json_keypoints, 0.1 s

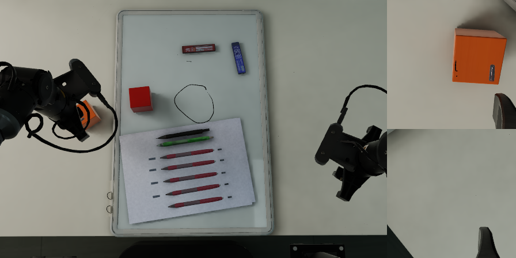R 217 -352 125, 0 -1 -100, 85 -53 1, 39. L 353 235 116, 0 2 -100, -80 -60 -1, 16. Camera 164 -17 865, 19 -2 -98, -4 -100 1
{"right": {"points": [216.4, -350.9, 245.4, 191.6, -336.0, 125.3, 241.9, -367.2, 125.6]}, "left": {"points": [352.5, 233.3, 235.5, 338.3, 224.3, 115.4, 367.3, 246.0, 115.7]}}

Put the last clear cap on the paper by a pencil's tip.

{"right": {"points": [216.4, -350.7, 245.4, 191.0, -335.6, 125.2, 242.4, -367.5, 125.5]}, "left": {"points": [356.4, 234.0, 230.2, 342.8, 223.4, 110.0, 371.5, 245.9, 110.3]}}
